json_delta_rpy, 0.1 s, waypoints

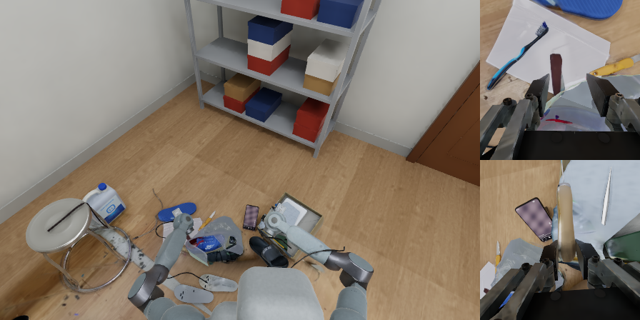R 586 -52 274, 45 4 -89, -43 -86 -26, 22. L 591 423 136, 35 18 -92, 61 -79 8, 46. Camera -65 63 1548, 65 3 -76, 5 -100 0

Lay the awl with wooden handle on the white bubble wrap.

{"right": {"position": {"x": 24.3, "y": -18.5, "z": -7.3}, "rotation": {"roll": -3.5, "pitch": 1.8, "yaw": -4.1}, "grip": 0.00}, "left": {"position": {"x": 4.0, "y": 7.3, "z": -32.8}, "rotation": {"roll": 0.5, "pitch": 0.9, "yaw": 1.5}, "grip": 0.46}}
